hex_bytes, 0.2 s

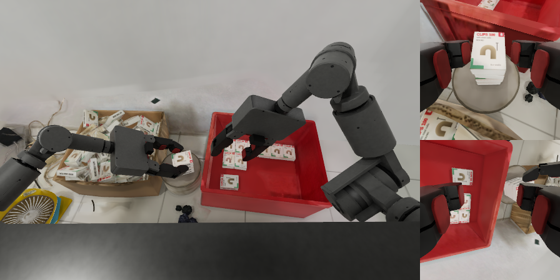R 71 648 385, -39 92 8, -92 -39 -3, 106. L -131 760 420, 71 67 21, 25 4 -97, 73. Base. Camera 968, -1 82 57, 100 1 0

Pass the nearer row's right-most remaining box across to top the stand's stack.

80080080080080080000080F80F80F7FB8057FB01E800800800
